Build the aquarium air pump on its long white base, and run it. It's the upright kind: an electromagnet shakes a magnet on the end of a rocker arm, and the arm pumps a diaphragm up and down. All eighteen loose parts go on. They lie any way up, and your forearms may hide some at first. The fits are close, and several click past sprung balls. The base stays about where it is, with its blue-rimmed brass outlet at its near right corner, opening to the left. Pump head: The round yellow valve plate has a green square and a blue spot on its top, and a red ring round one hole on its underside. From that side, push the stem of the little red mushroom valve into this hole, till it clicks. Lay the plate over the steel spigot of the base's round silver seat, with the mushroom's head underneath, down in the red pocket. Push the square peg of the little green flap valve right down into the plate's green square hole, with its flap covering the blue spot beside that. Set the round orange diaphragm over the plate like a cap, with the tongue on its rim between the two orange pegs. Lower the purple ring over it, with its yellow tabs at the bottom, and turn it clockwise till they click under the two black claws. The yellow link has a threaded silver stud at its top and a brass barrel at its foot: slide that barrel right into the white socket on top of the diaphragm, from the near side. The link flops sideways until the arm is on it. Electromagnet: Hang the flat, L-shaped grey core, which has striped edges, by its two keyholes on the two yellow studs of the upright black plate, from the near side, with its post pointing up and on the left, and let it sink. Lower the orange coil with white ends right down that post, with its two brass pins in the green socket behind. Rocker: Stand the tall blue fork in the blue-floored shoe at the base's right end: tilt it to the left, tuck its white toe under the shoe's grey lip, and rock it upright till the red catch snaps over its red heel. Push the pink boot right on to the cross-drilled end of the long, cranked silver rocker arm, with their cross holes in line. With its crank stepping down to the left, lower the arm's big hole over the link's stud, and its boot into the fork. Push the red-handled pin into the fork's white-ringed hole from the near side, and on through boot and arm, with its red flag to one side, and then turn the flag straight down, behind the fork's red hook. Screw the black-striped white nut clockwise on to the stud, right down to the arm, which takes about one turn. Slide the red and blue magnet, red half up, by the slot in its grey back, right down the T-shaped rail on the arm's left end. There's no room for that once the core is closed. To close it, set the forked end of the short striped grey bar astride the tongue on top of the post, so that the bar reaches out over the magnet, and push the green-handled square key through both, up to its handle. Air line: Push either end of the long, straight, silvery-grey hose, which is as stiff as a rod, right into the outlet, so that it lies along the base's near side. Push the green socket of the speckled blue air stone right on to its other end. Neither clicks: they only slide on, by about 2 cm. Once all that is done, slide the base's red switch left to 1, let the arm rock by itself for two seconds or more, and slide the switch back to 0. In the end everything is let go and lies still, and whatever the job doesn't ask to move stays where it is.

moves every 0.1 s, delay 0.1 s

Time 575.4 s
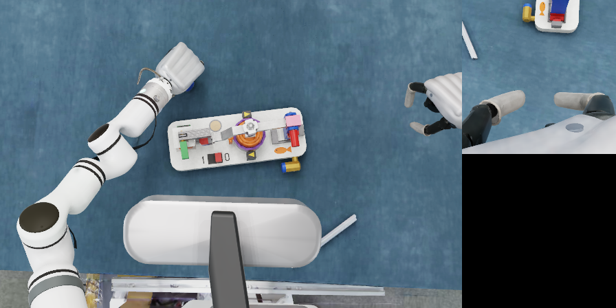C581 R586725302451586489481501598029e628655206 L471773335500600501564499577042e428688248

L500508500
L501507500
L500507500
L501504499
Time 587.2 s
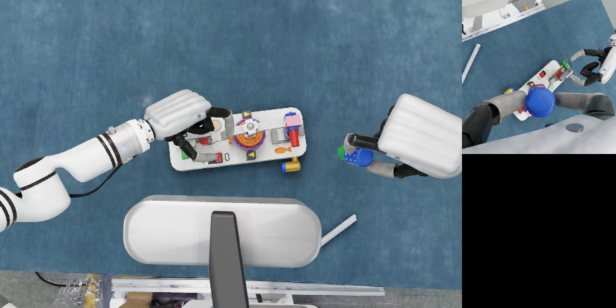C581 R546667272444581482424459550028e625670205 L495714286575542450557497582038e403645239

R537501493
R522500494
R522502494
R529506492
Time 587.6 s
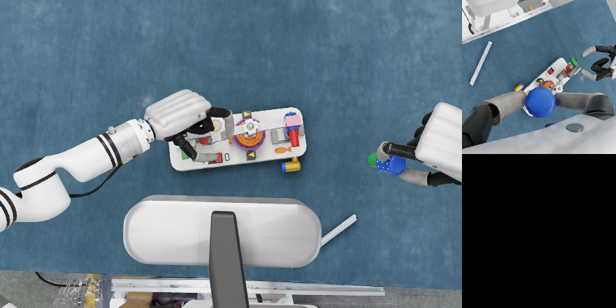C581 R557667270444581482424459550028e625671202 L495714286575542450557497582038e403645239

R536507493
R531514492
R527522493
R526527493
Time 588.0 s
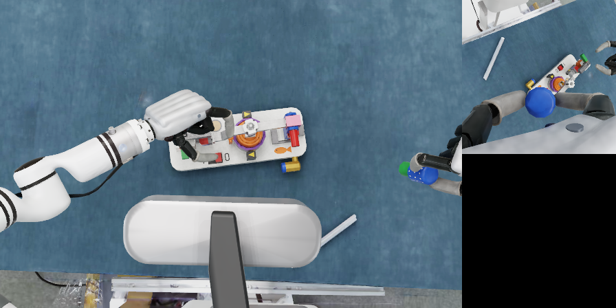C581 R569671267445581482424459549028e625672199 L495714286575542450557497582038e403645239

R518519496
R513522496
R513530496
R512531496
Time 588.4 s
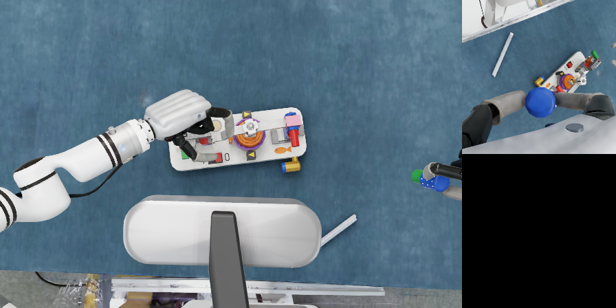C581 R577680265445581483423458549028e624675197 L495714286575542450557497582038e403645239

R510530497
R510532497
R510534496
R507523497
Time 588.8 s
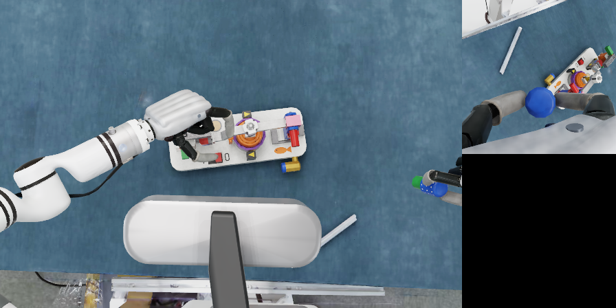C581 R581693264445581482424459549028e622680197 L495714286575542450557497582038e403645239

R505519497
R505517498
R505518498
R504514499
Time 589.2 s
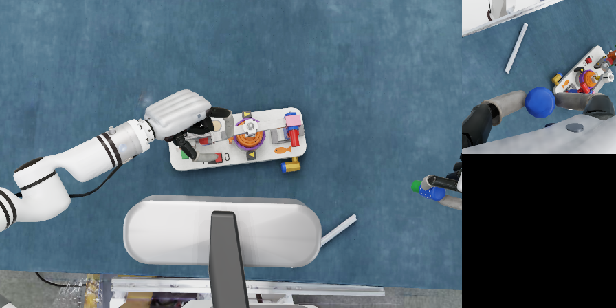C581 R584701263444581482424459550028e621683197 L495714286575542450557497582038e403645239

R502512498
R502509498
R502508498
R502508499
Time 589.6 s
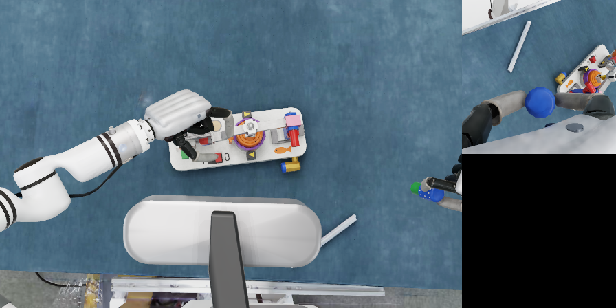C581 R585705263444581482424459550028e620684198 L495714286575542450557497582038e403645239

R501508499
R501508499
R501506499
R500503499
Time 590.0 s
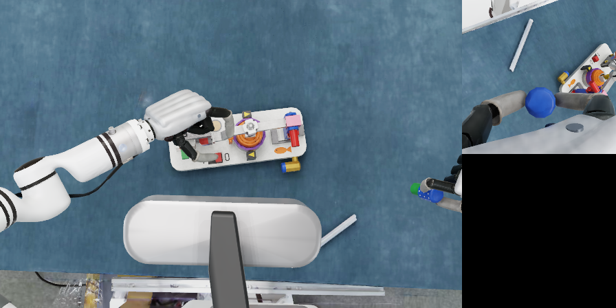C581 R586708262444581482424459550028e620684199 L495714286575542450557497582038e403645239

hold
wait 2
L496493502
L493486505
L488478508
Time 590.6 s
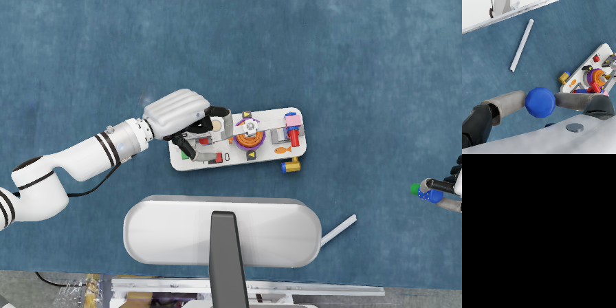C581 R586708262444581482424459550028e620684199 L493711287576541449557497582038e403643239

L483473510
L488483507
L496495503
hold
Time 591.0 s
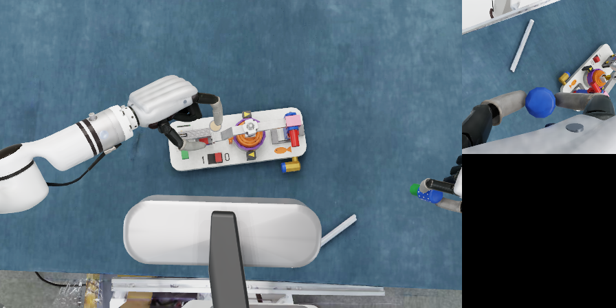C581 R586708262444581482424459550028e620684199 L490704289576542450556497582038e404636238

hold
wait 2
L511507494505505500489
L523514488510510501489
L523511488507508500495
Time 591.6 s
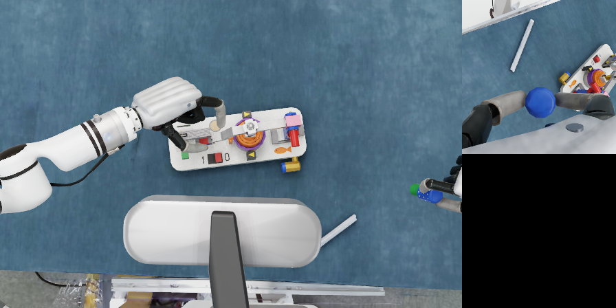C581 R586708262444581482424459550028e620684199 L492706288573546448561493579035e405638239

L522510489507508499500
L526514487510510500500
L522510489508508500500
L522510490509508500500
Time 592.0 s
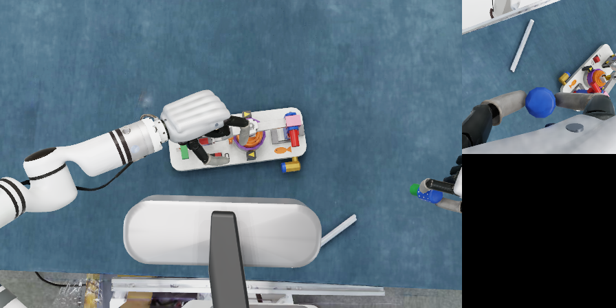C581 R586708262444581482424459550028e620684199 L501712282566552446570484569033e406647243

L526514487511511500500
L521511489507508499500
L520510490508508500500
L524514488512511500500
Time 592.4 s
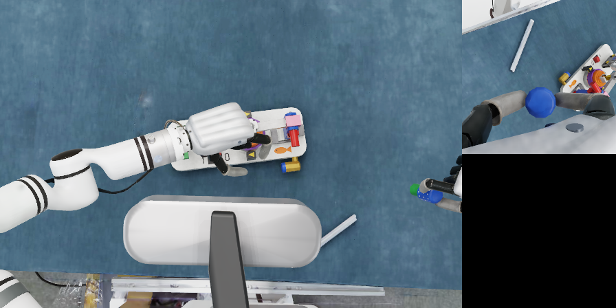C581 R586708262444581482424459550028e620684199 L510717278559559445578476558033e409654246

L520510489508508500500
L519511489508508500500
L523515486512511500500
L518510488508508500500
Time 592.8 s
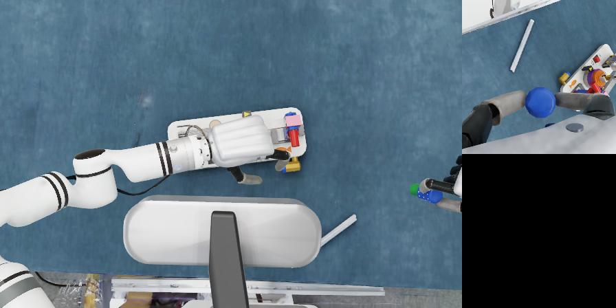C581 R586708262444581482424459550028e620684199 L519723272550569447586468540033e414661250

L516511489508508500500
L519516487512511501500
L524518481513514500500
L522518482513514500500
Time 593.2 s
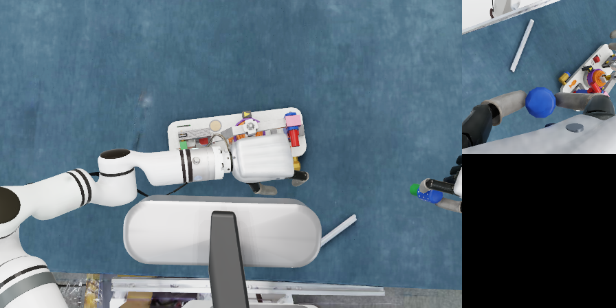C581 R586708262444581482424459550028e620684199 L526729266543577452591464522033e420667253

L520519482513513501500
L518519481514513501500
L516519481514514501500
L514519481513514500500
